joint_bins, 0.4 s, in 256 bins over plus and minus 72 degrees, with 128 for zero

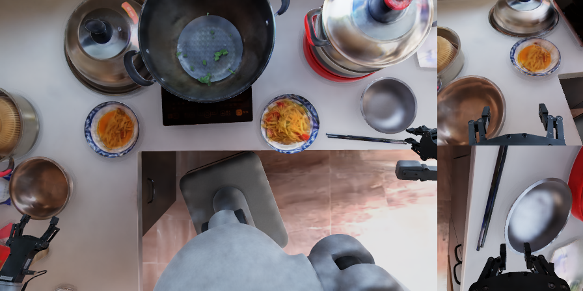R joints -76 30 80 -107 -10 -36 65, 118 -600 101, 45 -4 -89, 89 -7 46, 25. L joints 58 34 -77 -127 -40 42 -61, 260 419 201, 75 -33 -57, -39 -92 1, 70. Camera 279 -107 770, 1 4 -100, -35 -94 -4

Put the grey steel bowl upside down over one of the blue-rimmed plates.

137 132 114 134 114 129 119 95 128 128 128 128 128 128 128 255
